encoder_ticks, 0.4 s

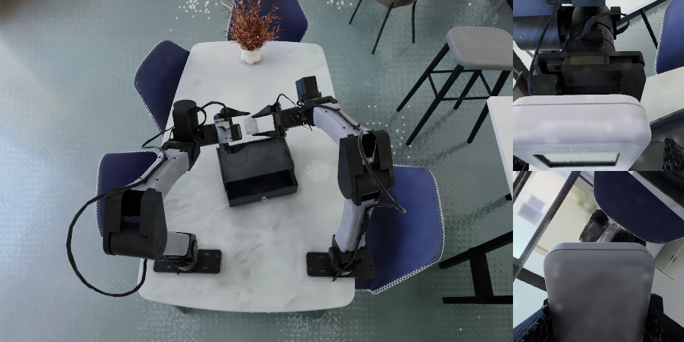R joints 15 108 82 -31 -73 89, 360 36 209, -9 97 -25, -80 -21 -55, 50. L joints -5 77 46 10 62 55, 328 51 239, 36 -92 -17, -79 -20 -58, 80. Camera -180 6 871, 50 3 -87, 3 -100 -1
2219,3276,2985,1693,1215,3066,50,1990,2919,2567,2160,2750,2676,80

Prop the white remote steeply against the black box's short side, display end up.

2219,3283,2979,1680,1208,3061,39,1992,2934,2567,2157,2731,2661,64
